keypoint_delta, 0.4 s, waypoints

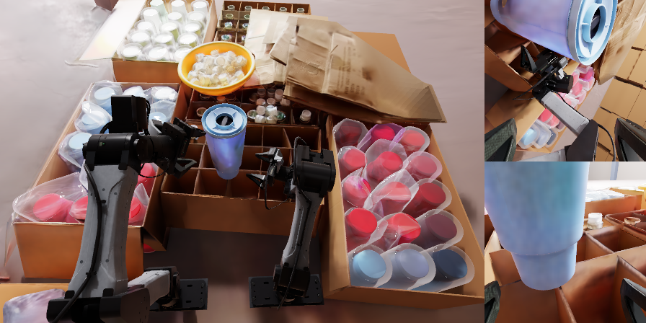R 54 812 535, -93 6 36, 36 5 93, 98. L -110 511 389, 58 63 52, 34 -76 55, 79. Camera 1127, 1 83 56, 100 -1 0

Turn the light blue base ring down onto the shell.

R492490498501499477488492491 L500500500502496502499503497
